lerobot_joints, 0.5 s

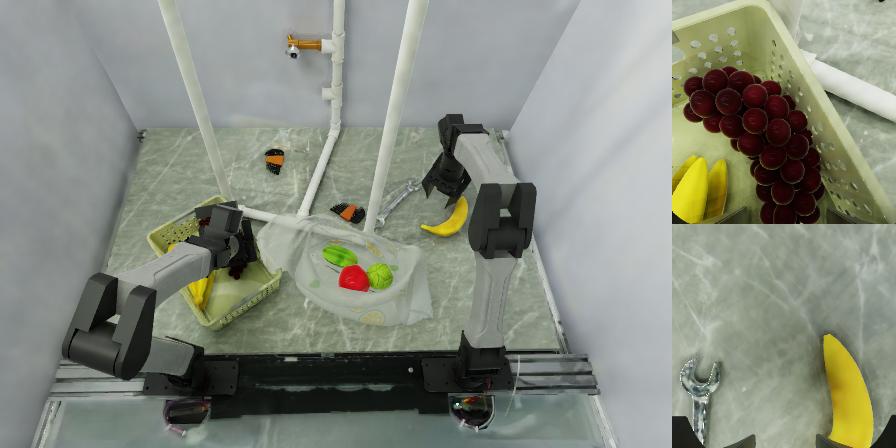R joints 2 128 110 -63 9 39, 440 -293 56, 16 -15 -97, -62 -79 2, 53. L joints -18 79 36 -14 -13 -26, 283 234 26, 58 5 -82, 18 -98 7, 69. Camera -177 18 953, 52 -3 -86, -2 -100 3
{"right_j1.pos": 1.5, "right_j2.pos": 128.2, "right_j3.pos": 110.2, "right_j4.pos": -62.9, "right_j5.pos": 9.2, "right_j6.pos": 38.8, "right_grip.pos": 71, "left_j1.pos": -18.0, "left_j2.pos": 79.4, "left_j3.pos": 36.4, "left_j4.pos": -13.7, "left_j5.pos": -13.0, "left_j6.pos": -25.5, "left_grip.pos": 93}

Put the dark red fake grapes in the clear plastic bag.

{"right_j1.pos": 10.3, "right_j2.pos": 129.6, "right_j3.pos": 117.2, "right_j4.pos": -66.8, "right_j5.pos": 15.7, "right_j6.pos": 51.9, "right_grip.pos": 71, "left_j1.pos": -17.6, "left_j2.pos": 79.6, "left_j3.pos": 36.8, "left_j4.pos": -14.0, "left_j5.pos": -11.2, "left_j6.pos": -24.4, "left_grip.pos": 92}
